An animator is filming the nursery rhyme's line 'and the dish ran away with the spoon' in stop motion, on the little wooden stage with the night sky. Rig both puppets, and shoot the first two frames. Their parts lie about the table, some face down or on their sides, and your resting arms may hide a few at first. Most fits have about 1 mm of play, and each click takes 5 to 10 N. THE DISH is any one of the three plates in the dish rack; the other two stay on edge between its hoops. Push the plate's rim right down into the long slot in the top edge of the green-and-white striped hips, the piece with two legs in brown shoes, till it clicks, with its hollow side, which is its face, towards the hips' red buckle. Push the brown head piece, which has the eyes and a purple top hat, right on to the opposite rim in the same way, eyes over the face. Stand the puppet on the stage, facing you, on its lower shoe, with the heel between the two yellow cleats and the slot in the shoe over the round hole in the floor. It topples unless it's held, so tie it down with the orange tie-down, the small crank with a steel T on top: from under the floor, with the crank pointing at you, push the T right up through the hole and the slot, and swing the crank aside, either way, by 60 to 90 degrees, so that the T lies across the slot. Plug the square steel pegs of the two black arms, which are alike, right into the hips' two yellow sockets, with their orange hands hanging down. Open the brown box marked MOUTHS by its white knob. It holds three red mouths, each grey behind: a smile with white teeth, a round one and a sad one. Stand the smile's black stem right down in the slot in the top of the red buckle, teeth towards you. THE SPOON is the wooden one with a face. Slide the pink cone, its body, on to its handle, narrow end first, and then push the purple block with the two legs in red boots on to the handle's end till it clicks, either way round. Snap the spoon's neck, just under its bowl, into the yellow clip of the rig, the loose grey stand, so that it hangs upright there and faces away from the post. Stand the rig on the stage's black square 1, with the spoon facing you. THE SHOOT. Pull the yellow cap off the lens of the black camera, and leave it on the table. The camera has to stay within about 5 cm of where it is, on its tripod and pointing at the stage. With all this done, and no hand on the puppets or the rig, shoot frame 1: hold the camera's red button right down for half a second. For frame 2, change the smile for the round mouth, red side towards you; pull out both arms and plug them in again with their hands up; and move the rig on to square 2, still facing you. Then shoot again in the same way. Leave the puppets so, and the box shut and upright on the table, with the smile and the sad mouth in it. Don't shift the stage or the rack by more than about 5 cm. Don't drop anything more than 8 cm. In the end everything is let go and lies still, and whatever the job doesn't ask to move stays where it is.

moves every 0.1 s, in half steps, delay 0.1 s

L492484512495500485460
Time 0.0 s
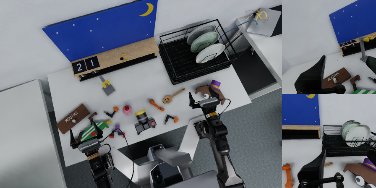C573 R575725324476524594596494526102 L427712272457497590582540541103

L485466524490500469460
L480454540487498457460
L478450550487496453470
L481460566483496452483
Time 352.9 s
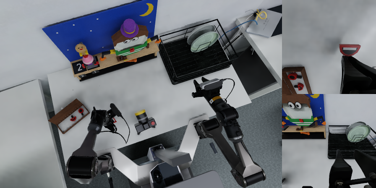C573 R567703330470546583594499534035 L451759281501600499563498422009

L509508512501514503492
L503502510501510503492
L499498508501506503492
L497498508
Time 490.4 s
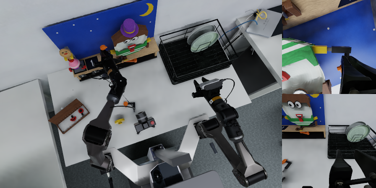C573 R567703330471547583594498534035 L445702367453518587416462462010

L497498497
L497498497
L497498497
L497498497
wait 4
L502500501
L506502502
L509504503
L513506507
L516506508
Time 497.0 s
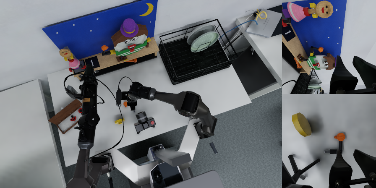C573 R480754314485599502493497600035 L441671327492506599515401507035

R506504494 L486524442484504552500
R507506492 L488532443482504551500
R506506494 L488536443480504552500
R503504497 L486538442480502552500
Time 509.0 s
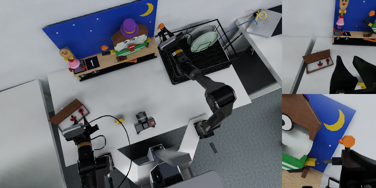C573 R523694397454491589582458538011 L427704279465545582592502539035

R497520520506498513490
R498512518507498511490
R500500513506498508490
R497494509506498506490
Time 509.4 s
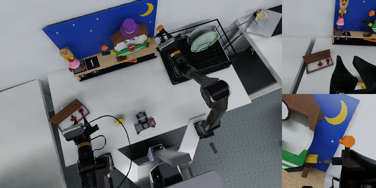C573 R522701400454489588584462539011 L427704279465545582592502539035

R492488506506498506490
R489488502506498506490
R485490501506498506490
R485492501506498506490
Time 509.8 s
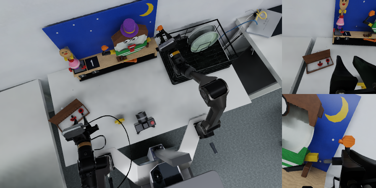C573 R522703401454488588584462538011 L427704279465545582592502539035

R485490501506500506490
R491486501507500505490
R496482501507500505490
R496480501505500504490
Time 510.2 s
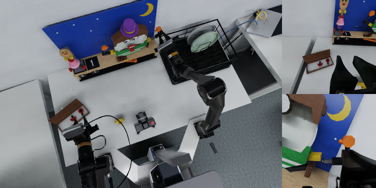C573 R520704400454487588585464539011 L427704279465545582592502539035

R497480501505500504490
R497480501
R497484501
R498488499
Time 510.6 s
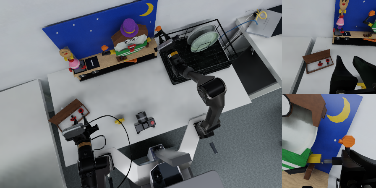C573 R520703401454485588585464538011 L427704279465545582592502539035

R498494499
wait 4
R500500500497500501490
R501500498495500502490
R499500497493500502490
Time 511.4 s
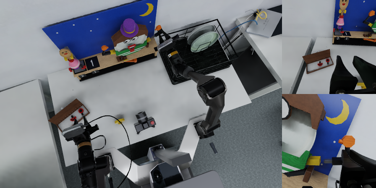C573 R520702401455484588586464538011 L427704279465545582592502539035

R499500497491502501490
R497500497493500502490
R495500496
R493500495
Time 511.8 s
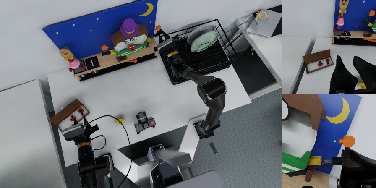C573 R520702401456487589586466538011 L427704279465545582592502539035

R491500495
R491502495
R491502495
R491504495
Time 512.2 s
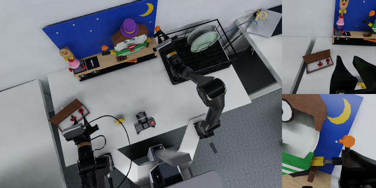C573 R518702400455487588586467539011 L427704279465545582592502539035

R491504497
R494504498
R496502499
R496502499
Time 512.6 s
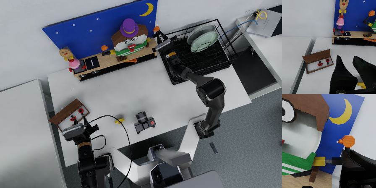C573 R517702399456487589586467538011 L427704279465545582592502539035

hold
R498504499
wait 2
R494504498
R489504496
R487506495
R487506493
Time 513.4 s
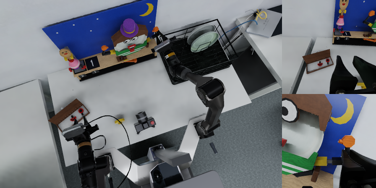C573 R516703399455487588586467539011 L427704279465545582592502539035

R489504494
R491504495
R491504497
R491504497
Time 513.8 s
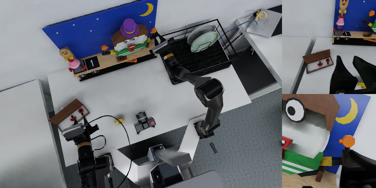C573 R514704398455487589586467539011 L427704279465545582592502539035

R491504497
R493504495
R493504495
R493504495
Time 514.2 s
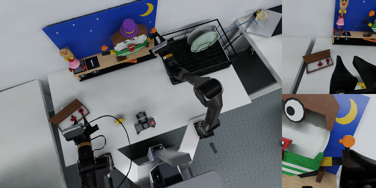C573 R514704398456487589587467538011 L427704279465545582592502539035

R493504495
R493504495
R495504496
R494504498
R494506498
R496504499
R496504499
R496506499
R496504499
R496504499
R496504499
R496504499
R496504499
R498504499
R498504499
R498504499
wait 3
R499500497500500500526 L506510502493502502533
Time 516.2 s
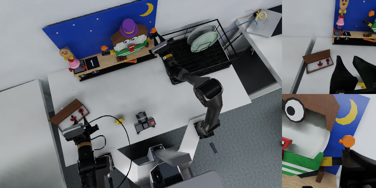C573 R513704398456486589587467538011 L427704279465545582592502539035

R501498498500500500526 L513520505487506506533
R514502477500500500519 L514514513487506514519
R539502461 L509504522491504520500
R551494452497504501500 L506492536493502532500
